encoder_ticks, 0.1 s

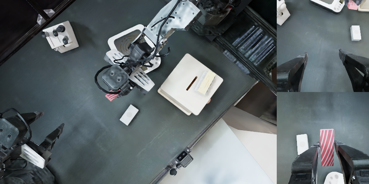R joints -1 0 29 4 14 -8, 3 10 150, 0 72 -70, 100 5 5, 24. L joints 11 -43 55 3 32 -5, 61 193 192, 15 -70 -69, -97 -22 2, 61. Camera -103 15 717, 10 -9 -99, -70 -71 0
2031,2045,2373,2090,2213,1958,24,2172,1555,2678,2083,2407,1994,61

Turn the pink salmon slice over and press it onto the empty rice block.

2026,2123,2248,2081,2391,1954,0,2206,1558,2632,2086,2501,1988,62
